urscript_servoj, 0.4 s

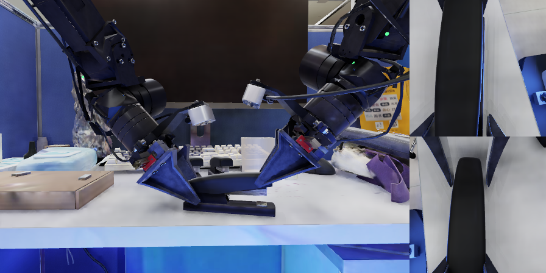R joints 17 102 58 -19 -38 -53, 330 -82 47, 11 68 -72, 98 -17 -1, 27. L joints -26 122 82 -34 39 68, 346 11 22, -11 -69 -72, -99 16 0, 41. Camera -32 -5 117, 100 1 -4, 1 -100 0
servoj([0.3046, 1.7855, 1.0164, -0.3317, -0.6639, -0.9244]) # right
rq_move(177) # right
servoj([-0.4518, 2.1218, 1.4357, -0.5890, 0.6894, 1.1884]) # left
rq_move(136) # left

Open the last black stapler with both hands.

servoj([0.3045, 1.7854, 1.0162, -0.3296, -0.6627, -0.9220]) # right
rq_move(255) # right
servoj([-0.4500, 2.1221, 1.4318, -0.5865, 0.6900, 1.1917]) # left
rq_move(211) # left
